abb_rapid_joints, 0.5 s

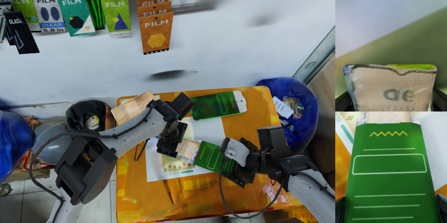R joints 10 69 32 -31 -28 -49, 221 -191 68, 24 51 -82, 91 -42 0, 89. L joints -44 130 97 -52 13 -113, 294 -27 15, -10 -22 -97, 93 -36 -1, 75. Camera 47 5 843, 41 0 -91, -1 -100 0
T_ROB_R: MoveAbsJ [10.4,69.4,31.6,-30.6,-27.5,-49.4], vmax, fine, tool0;
T_ROB_R: g_MoveTo 88.6;
T_ROB_L: MoveAbsJ [-43.8,129.5,96.6,-52.2,13.3,-113.3], vmax, fine, tool0;
T_ROB_L: g_MoveTo 74.8;

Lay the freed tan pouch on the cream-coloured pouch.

T_ROB_R: MoveAbsJ [10.4,69.5,31.6,-30.6,-27.5,-49.4], vmax, fine, tool0;
T_ROB_R: g_MoveTo 85.2;
T_ROB_L: MoveAbsJ [-44.1,129.5,97.1,-52.8,13.3,-113.3], vmax, fine, tool0;
T_ROB_L: g_MoveTo 65.3;
